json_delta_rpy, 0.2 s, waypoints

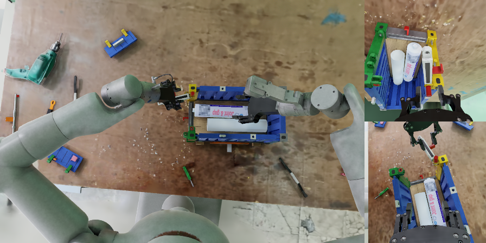R 432 -112 304, -3 68 -73, 100 -5 -8, 55. L 449 77 242, 20 -49 -85, 92 38 0, 31. Camera 265 32 1150, 12 2 -99, 16 -99 0

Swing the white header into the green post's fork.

{"right": {"position": {"x": -0.2, "y": -0.2, "z": 0.2}, "rotation": {"roll": 0.0, "pitch": -0.1, "yaw": 0.0}}, "left": {"position": {"x": 4.0, "y": -12.1, "z": -20.6}, "rotation": {"roll": -1.0, "pitch": -0.4, "yaw": -0.1}, "grip": 0.43}}
